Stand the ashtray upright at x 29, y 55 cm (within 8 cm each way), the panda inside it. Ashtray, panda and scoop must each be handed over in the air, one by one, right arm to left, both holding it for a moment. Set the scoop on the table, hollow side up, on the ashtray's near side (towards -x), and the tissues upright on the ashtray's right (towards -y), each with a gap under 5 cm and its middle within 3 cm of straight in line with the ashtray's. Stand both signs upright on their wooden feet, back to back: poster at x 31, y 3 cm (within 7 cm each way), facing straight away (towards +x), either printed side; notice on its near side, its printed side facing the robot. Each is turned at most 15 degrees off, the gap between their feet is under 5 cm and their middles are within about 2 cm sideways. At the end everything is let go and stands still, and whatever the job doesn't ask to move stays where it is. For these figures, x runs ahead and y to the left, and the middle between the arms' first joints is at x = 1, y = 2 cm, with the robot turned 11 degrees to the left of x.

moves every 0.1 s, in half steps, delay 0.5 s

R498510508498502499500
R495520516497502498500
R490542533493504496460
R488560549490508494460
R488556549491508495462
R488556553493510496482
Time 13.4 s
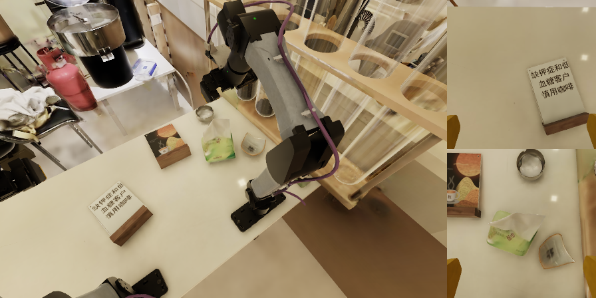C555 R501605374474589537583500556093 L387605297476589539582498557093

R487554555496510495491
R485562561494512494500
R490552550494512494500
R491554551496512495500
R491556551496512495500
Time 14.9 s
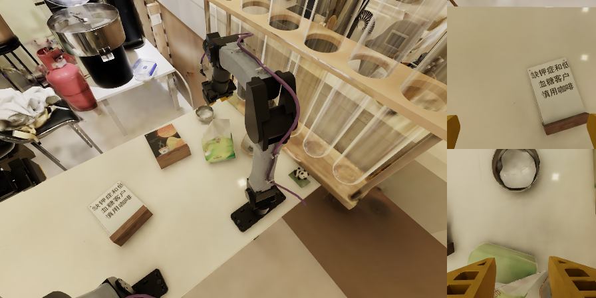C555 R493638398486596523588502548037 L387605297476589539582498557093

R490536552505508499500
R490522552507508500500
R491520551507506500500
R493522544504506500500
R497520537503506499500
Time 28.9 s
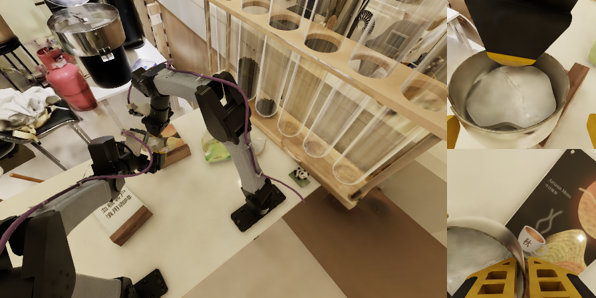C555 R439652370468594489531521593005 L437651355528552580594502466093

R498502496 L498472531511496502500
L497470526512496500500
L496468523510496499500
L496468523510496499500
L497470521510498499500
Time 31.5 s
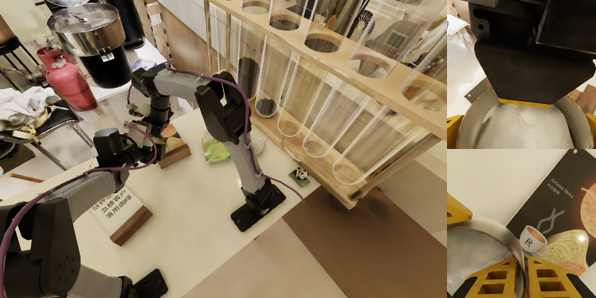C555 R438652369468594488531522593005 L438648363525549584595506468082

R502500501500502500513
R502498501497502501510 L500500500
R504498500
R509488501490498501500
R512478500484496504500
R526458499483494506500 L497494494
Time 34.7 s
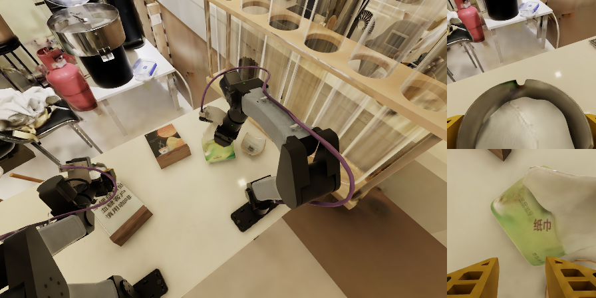C555 R500645361466593515534497594032 L390655334475543587597505525082

R563542507534500494500 L412512456506468501490
R548526509531498495500 L427510462506474501490
R533518515530494496500 L428506465506474501490
R525518517530492496500 L421502465508472502490
R525526512530494496500 L410506459508468502490
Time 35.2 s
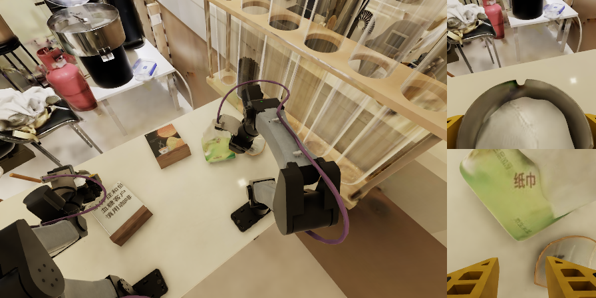C555 R512652359470591527539486591032 L378658328462542583592504540082

R521516512527494497500 L419500469509474505490
R512504516524492498500 L415492471509474508490
R505496519522492499500 L409486470511472509490
R503498515519492499500 L402488466511470509490
R501496510516492500500 L414490469509472508490
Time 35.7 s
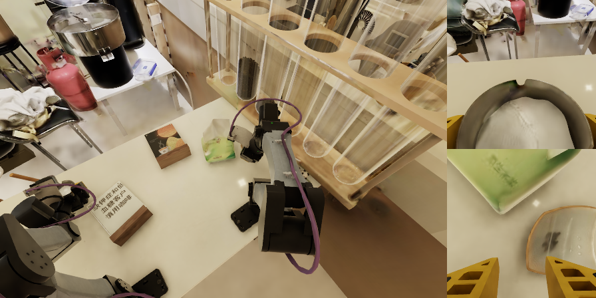C555 R524663358476588540545474585032 L364664319448543574583502556082

R498490511514492499500 L424492472509476508490
R497486510512492500500 L432490477509478508490
R495486509512492500500 L434490478509480508490
R496488507512494500500 L440488479507482508490
R496488507509494501500 L447488483507484508490
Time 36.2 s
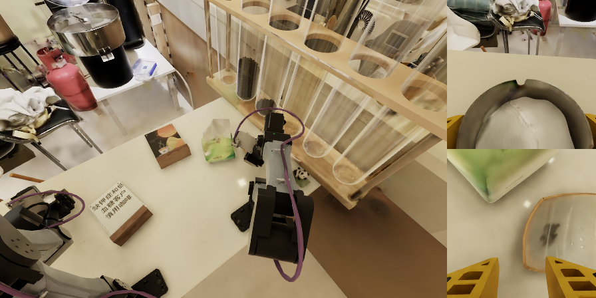C555 R526666359477586545545469583032 L352666313438541567573501568082

R497490505507496500500 L453488485505486507490
R498494503 L461490487506488506490
R498496503 L461490487506488506490
L461490487506488506490
L460492486505488507490
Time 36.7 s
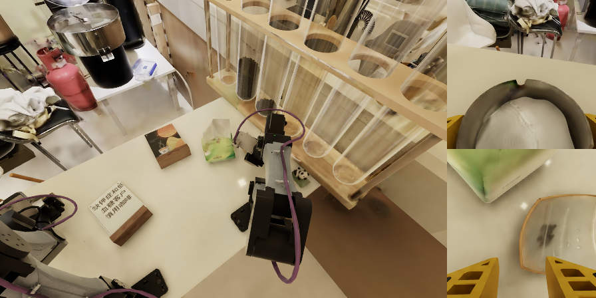C555 R526666360476584548544465583032 L343667309430539560565500576082

L460492486505488507490
L463490488503490506490
L468488491504492505490
L473486491503494506490
L476488493504494505490
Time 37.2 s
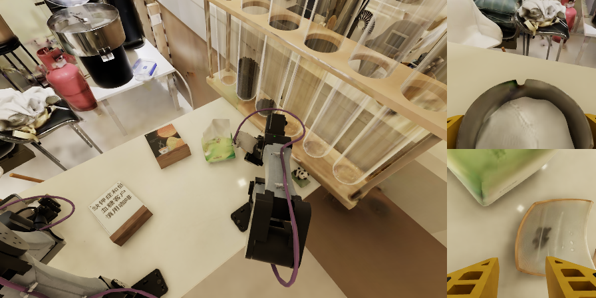C555 R526665360476583550543463583032 L340668307428538558563499578082

L477490491504494505490
L476490493504494505490
L481492493502496504490
L488494497
L496496500
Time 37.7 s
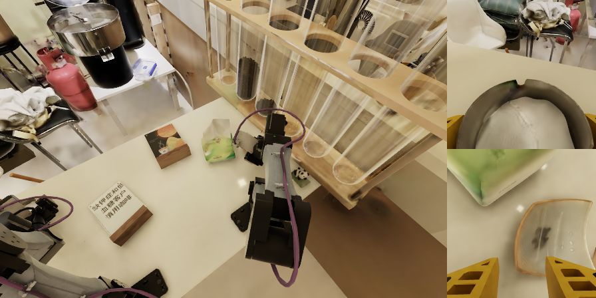C555 R526665360476583550543463583032 L338668307427537557561499579082

hold
hold
hold
R498506503501500503500 L500508500
R496512507500502504500 L503514499497500501490
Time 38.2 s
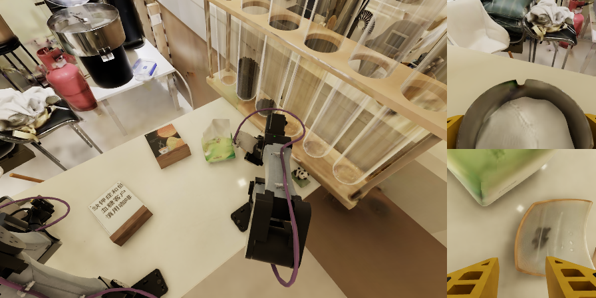C555 R526665360476583550543463583032 L335667306425535555559499581082

R491528516500504507500 L503526499
R485540521499506509500 L504532498
R486534520499506509500 L504524500
R490526524503506506500 L504518500
R495518529506506506500 L507516500496502500490
R492522525504506505500 L507520500
R493520519502506504500 L507522500
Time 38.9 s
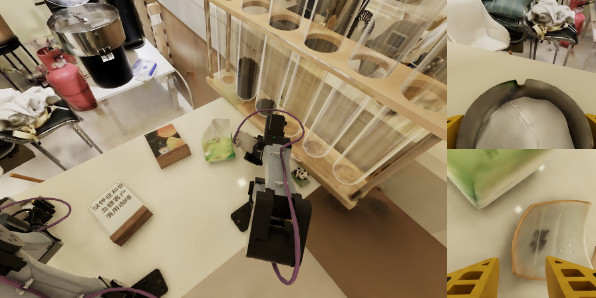C555 R526667362475583551544463582032 L335669306425536555559499581082

R494516518 L508524498
R499514518 L510524499495502497490
R502512513 L510524499493502496490
R503510506 L511524497494500494490
R503510502 L511524497492502493490
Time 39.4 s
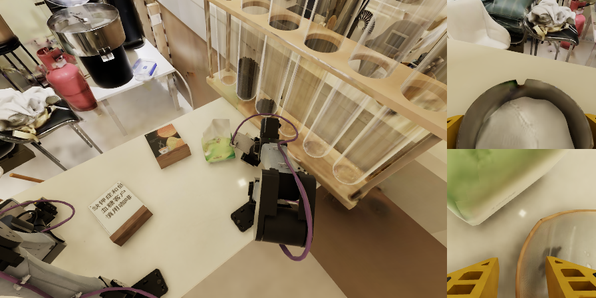C555 R523673365472582550546466582032 L335671306424534555559500581082

R503512495 L511524497492502493490
R502514492494502499500 L511524497492502493490
R502514492494502499500 L511524497492502493514
R502512492494502499500 L511524497492502493512
R502510492 L511522497494502494511
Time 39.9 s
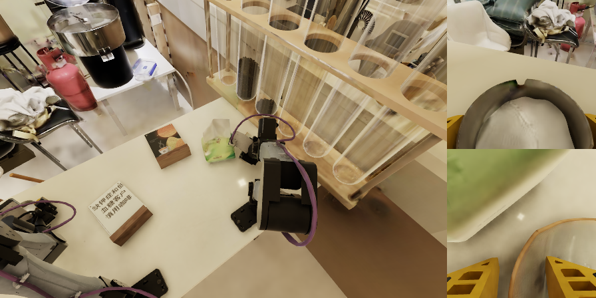C555 R522675368472580553547464580032 L334671306423532555558500581082

R502508492 L508514498496500495500
R502508492 L507506500
R502508492 L505502499
R502508492 L504500498
R501508491
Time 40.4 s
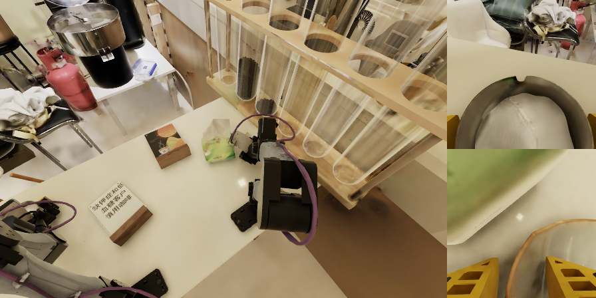C555 R522674368472580553548464580032 L335673306424534555559500581092

R501508491496500500468
R501508491496500500468
R500512484491500499484
R497540450471500502495
R495544444468500503500
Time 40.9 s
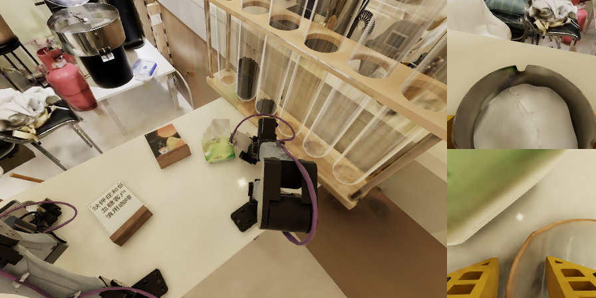C555 R522674368472580553548464580032 L335675305424537554558501581092

R495544444468500503500
R495544444468500503500
R495544444468500503496
R494542443467500504496
R494540443467500504496
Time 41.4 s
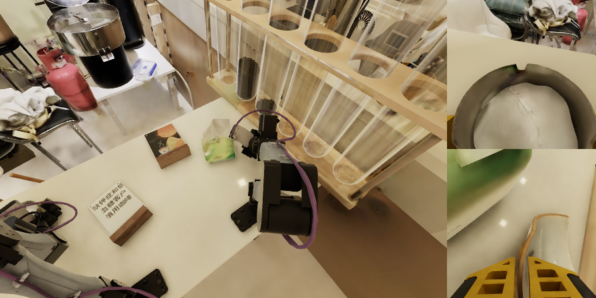C555 R523669375474573563547452574005 L335675305424536554558501581092

R493536440467500504496
R493534440468500503496
R491530439468500503496
R492534442467500504496
R493532445469500505496
R494532450469500505496
R494532450469500505496
R494532450469500505496
R494532450471500506496
R494532450472500505496
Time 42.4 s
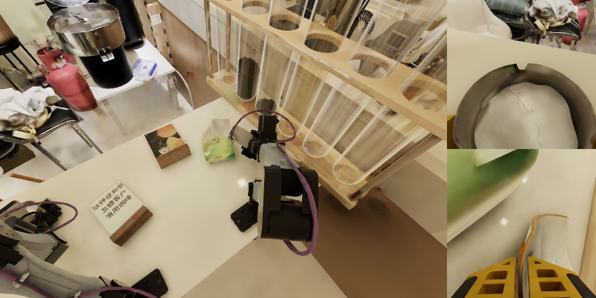C555 R523669373475574563547453575005 L335675305424536554558501581092

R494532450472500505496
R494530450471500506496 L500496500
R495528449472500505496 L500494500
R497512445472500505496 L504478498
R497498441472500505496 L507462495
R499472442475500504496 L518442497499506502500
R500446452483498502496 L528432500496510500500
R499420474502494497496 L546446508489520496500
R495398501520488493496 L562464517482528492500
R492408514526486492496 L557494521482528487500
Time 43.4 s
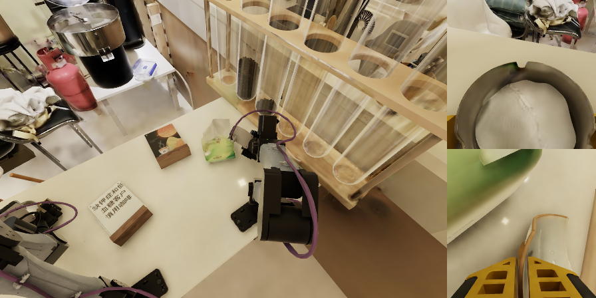C555 R523668371474576560546455576005 L337673304424537554558501581092

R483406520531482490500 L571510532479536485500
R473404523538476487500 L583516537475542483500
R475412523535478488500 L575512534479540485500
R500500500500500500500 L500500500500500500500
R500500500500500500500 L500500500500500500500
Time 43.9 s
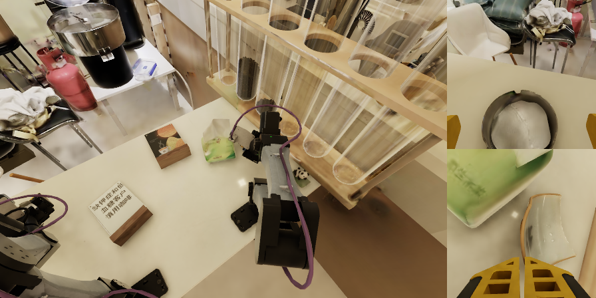C555 R523659365475577558546456577000 L342657304427537557563505578092

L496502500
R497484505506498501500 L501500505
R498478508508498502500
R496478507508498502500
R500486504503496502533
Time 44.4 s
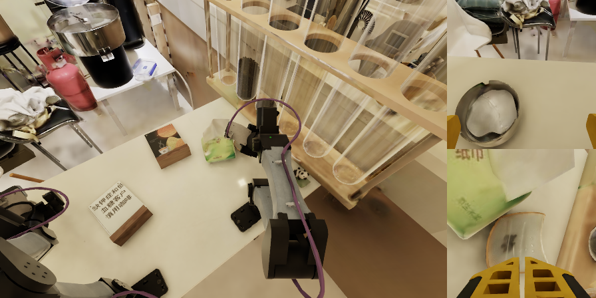C555 R520654366473574561538449578000 L351657307436545562572508569092

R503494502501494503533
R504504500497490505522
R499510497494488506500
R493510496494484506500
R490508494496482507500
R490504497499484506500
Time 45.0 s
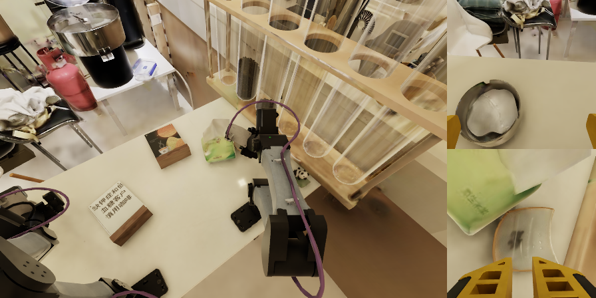C555 R520656365474576560538451578022 L351657307436545562572508569092

R489504496499484506500
R486506496499484506500
R488508497498484508500
R489504498499486506500
R490498501501488505500
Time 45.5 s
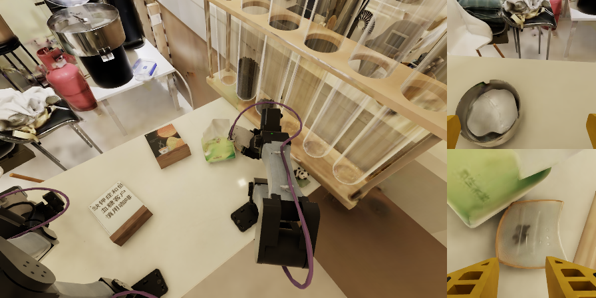C555 R522660365472579554538457582033 L351657307436545562572508569092

R489490503506490506500
R489488503506492506500
R491488504506492506500
R491488504506492506500
R493490505505494503500
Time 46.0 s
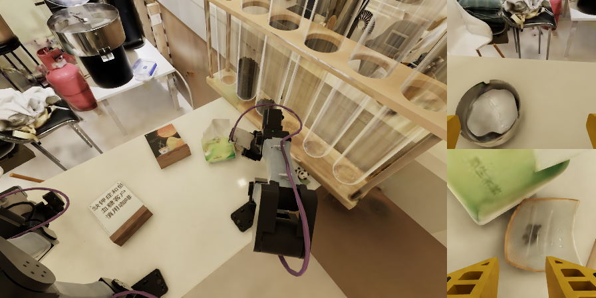C555 R522663364469581549535461585033 L351657307436545562572508569092

R494492503505496503500
R496492502
R498494503
hold
hold
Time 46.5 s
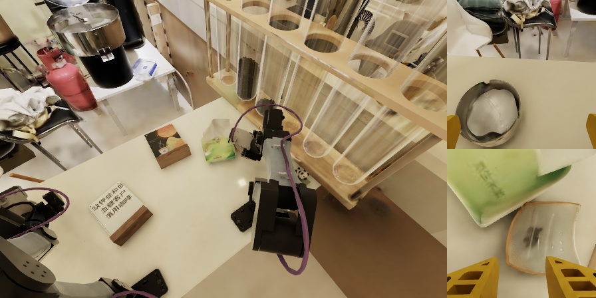C555 R521663364467580549533461586033 L351657307436545562572508569092

R502498504
R502498504
hold
R501498503
hold
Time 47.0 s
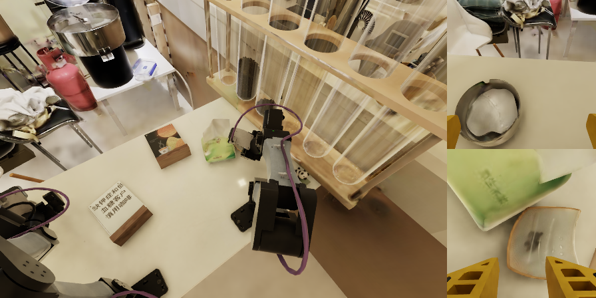C555 R520662364465579549532461586033 L350657307436545562572508569092

R500506504
R500516504
R497532510498504499500
R493548512
R494542510496506500500
R496536514498508499500
R500528521501508498500
R498528520501508498500
R498524515499508497500
R498522511499508497500
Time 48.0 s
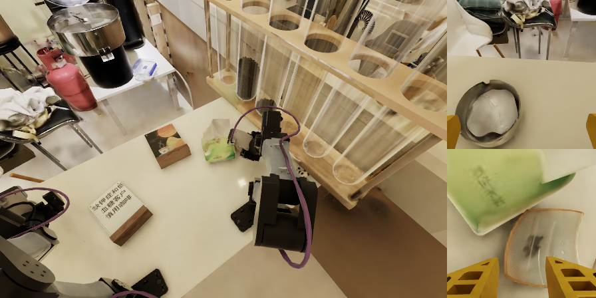C555 R520666365464579549532461586033 L350657307436545562572508569092

R499520509499508497500
R502518508499508497500
R502516504499506497500
R503512499497506498500
R502510497497506498500
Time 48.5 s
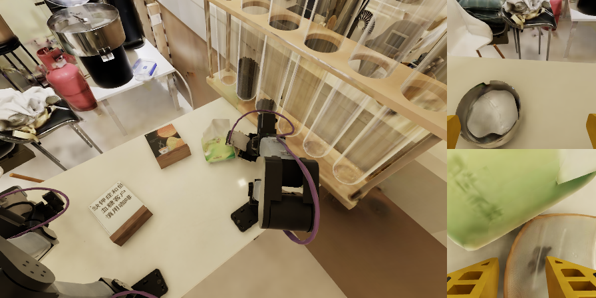C555 R518671368464580549533462586033 L350657307435545562572508569092

R503512495497506498500
R503512495497506498500
R503510495497504498500
R502506497
R501504498
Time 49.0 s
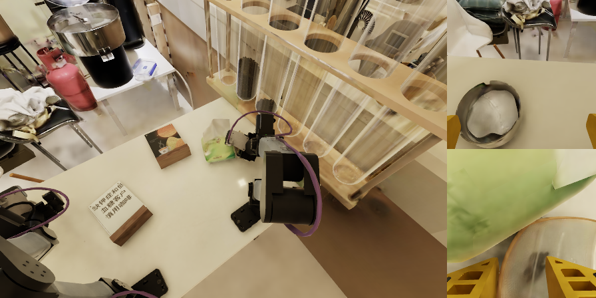C555 R518672370465579550533460586033 L350657307435545562572508569092

R501502498498500499468
R501502498500500500468
R499502497500500500486
R498524471483500502494
R499530467478500501495
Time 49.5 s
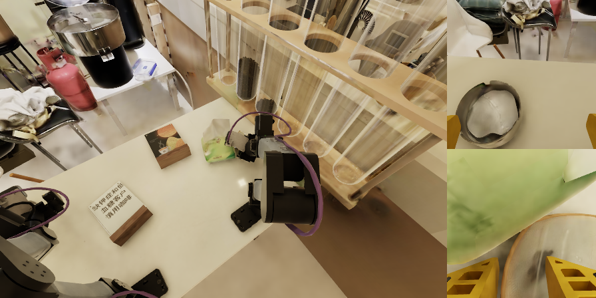C555 R518673369467580550535461585033 L350657307435545562572508569092

R499528467480500502500
R499528467480500502500
R499528467478500501496
R499528467478500501496
R498524464478500501496
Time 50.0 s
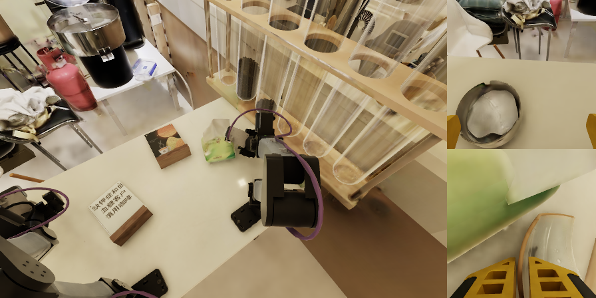C555 R518669374467574558534452581005 L350657307435545562572508569092

R498520464478500501496
R497518461478500501496
R497514461480500502496
R496518459478500501496
R496520459478500501496
R496522463478500501496
R498522464478500501496
R498522464478500501496
R497520466478500501496
R497522466478500501496
R499522467478502501496
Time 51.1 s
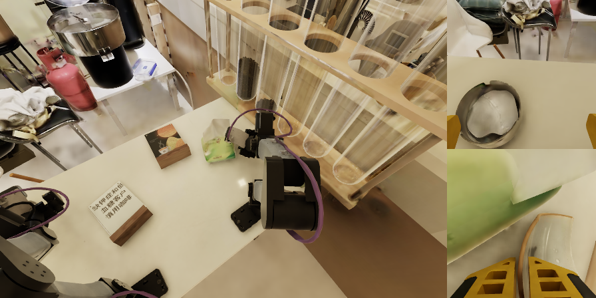C555 R518669373467575558534452581005 L350657307435545562572508569092

R499520467481502501496
R499518467481502501496 L503500499
R500516465481502501496 L504500500498502499500
R508502463480502502496 L518498506494510499500
R513488461480502502496 L532496509490518497500
R520460465484500500496 L555492516484528495500
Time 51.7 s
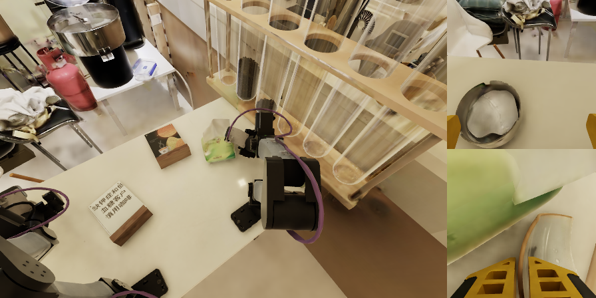C555 R518669373467575557534453581005 L350657307435545562572508569092

R523436472491498495496 L576484524481540496500
R516432484500496496496 L571482525483538497500
R505410503517490491496 L575490525481542496500
R499396513525488489496 L580498521479542492500
R498388520530488485496 L585500521479542492500
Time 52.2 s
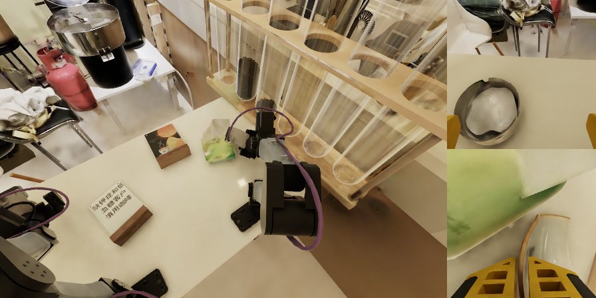C555 R520668370468579553537459584005 L352658307438548562573508567092

R484384523534482481496 L591494523479546492460
R469388517537476480496 L595492523479548492460
R468398516534478481496 L589494517479544492464
R460402514538476483496 L598494515477546491484
R450406510541472482496 L605494515476548490492
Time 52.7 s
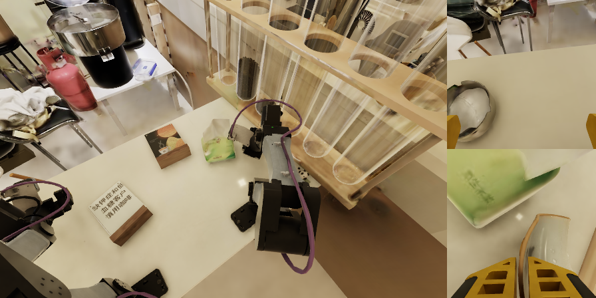C555 R521657366471581551535460584005 L363654312451555568585513551092

R458418513538476487496 L593496510480542491500
R453420510540476491496 L599494509478546490500
R445424507541474494496 L605496506476548490500
R450428510539478497496 L592494505480542491500
R443430506539476500496 L597490501478544490500
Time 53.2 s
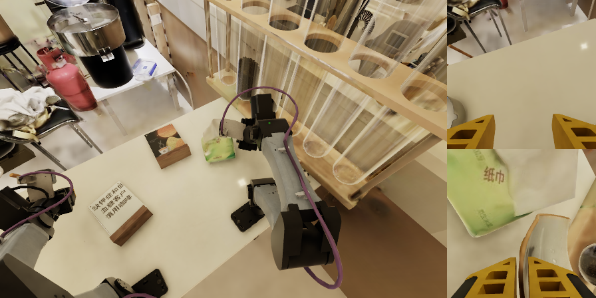C555 R514646364470578554516448584005 L374652316466563570594515531039

R438432503543474502496 L600490498477546489500
R443434506541478505496 L590490497480540491500
R441440503541476510496 L595494495478542487500
R438454499539476509496 L601500489473544487500
R443458499536478509496 L591500490476540486500
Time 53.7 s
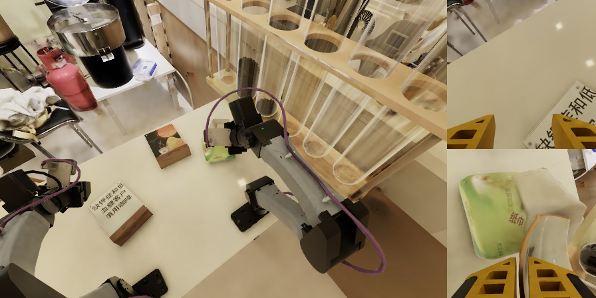C555 R502642359464576553491440579005 L388650321485572568599515506039

R439464490536476509496 L592502489474540485500
R438466487538476510496 L595508484470542485500
R442466489536478514496 L590506485472540484500
R439468485535476516497 L591504483471540486500
R438470483536476518496 L593504480470542485500
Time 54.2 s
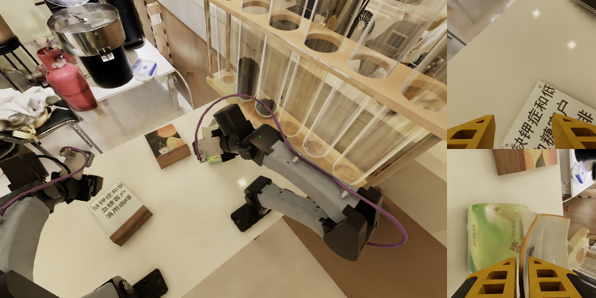C555 R490641351453572551469432567005 L402645325500578562597514482039

R440466484536478518496 L589504478471538486500
R440470476535474520496 L590502476470540485500
R437470473536474521497 L592502473467542485500
R443470474532476521496 L584500475470538485500
R442470469531474523496 L589502471468540484500
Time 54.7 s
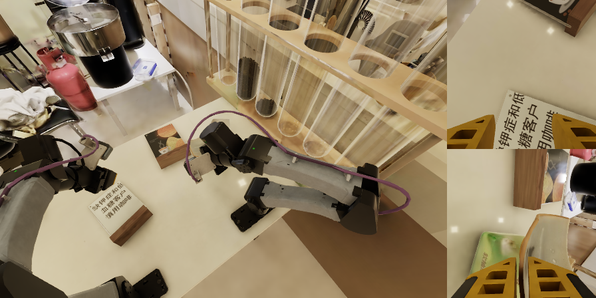C555 R482647343447570548453429552005 L414643328514585551592508462039

R439470465531474523497 L591500467467540485500
R443472467528476523497 L586500467468538484500
R445468468525478524497 L585500466468538484500
R449460477522484526497 L576500461468534484500
R450458478519486527497 L573500462470532485500
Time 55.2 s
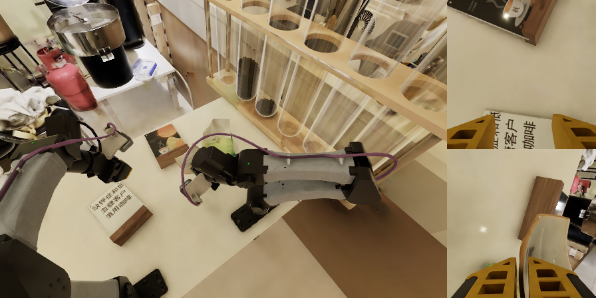C555 R476653333438566543442425532005 L426641332525589538582501443039

R454458480515488525497 L566500458471530486500
R460454493513494526496 L549500455476522486500
R463452497511496525497 L544502456476518486500
R466452499508496526497 L542500455476518486500
R468454495508496523497 L544500461478518487500
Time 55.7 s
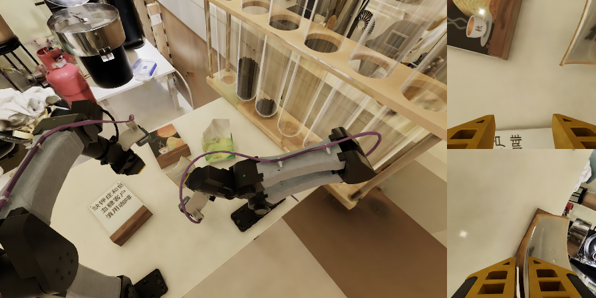C555 R471657324432563538437423513005 L438640335532592523570493429039

R468456495508496523497 L545500459478518487500
R467456493508496523497 L543500458478518487500
R470456496508498523497 L539500458478516487500
R470456499506498522497 L536500458478514487500
R472454505506500522497 L534500457479514488500
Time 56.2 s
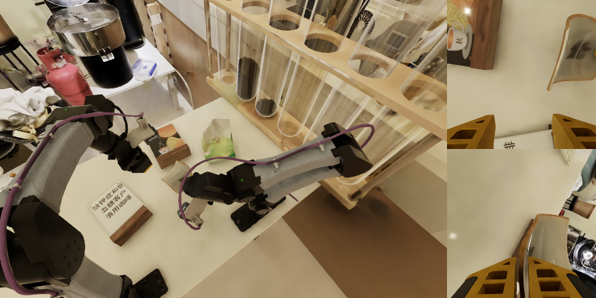C555 R469658322429561537437422507005 L442640335534592516564489424039

R472456505506500522497 L531500458479512488500
R472456505504500521497 L527500458481512489500
R474456506504502521497 L525500457482510487500
R475458504502502520497 L524500458482508487500
R478464501502502517497 L524500458482508487500
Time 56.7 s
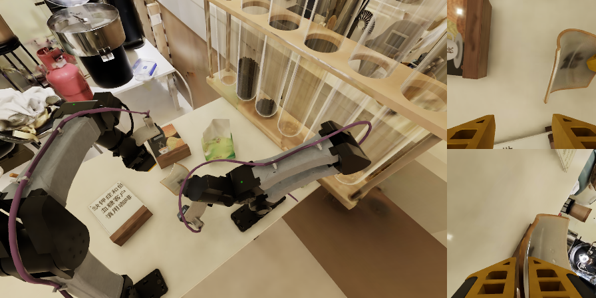C555 R469658320428560535437422505005 L446640335536593512560487421039

R483470502501502514497 L520502461483508490500
R488476500500500512497 L515502467485506494500
R491484499498500508497 L508502475489502496500
R495492497 L503502483492500498500
R497496498 L501502491
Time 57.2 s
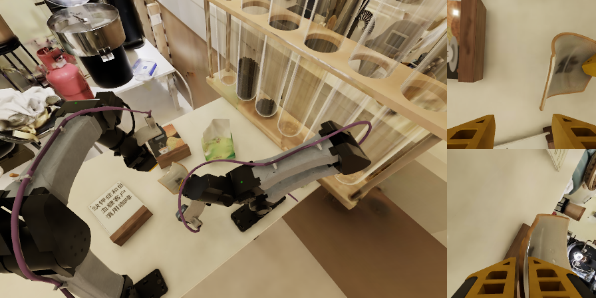C555 R467656321426556536440420503005 L447639334537592510558485420039

L499502495
hold
hold
hold
hold
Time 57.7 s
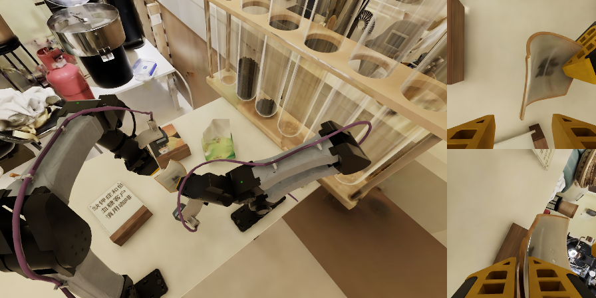C555 R465653321423552537444417502005 L450639330541591503555477420039

hold
hold
hold
hold
hold
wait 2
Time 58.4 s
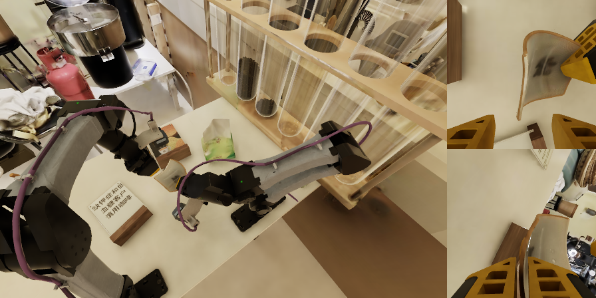C555 R465653321423552537445417502004 L450639330541591502555477420039

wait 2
L503506502503500499500
L508512502504500498500
L515524506507502495500
L521524512513502494500
L526518515516502493500
L526506520517502494500
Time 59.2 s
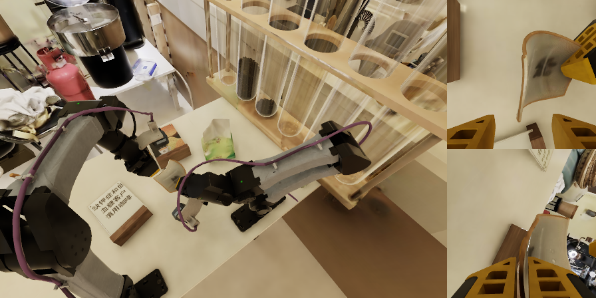C555 R465653320423552536445417502004 L450640329541591501555476420039

L525496521519500495500
L521492519516498496500
L520492517515498495500
L518492517514498496500
L517494515512498495500
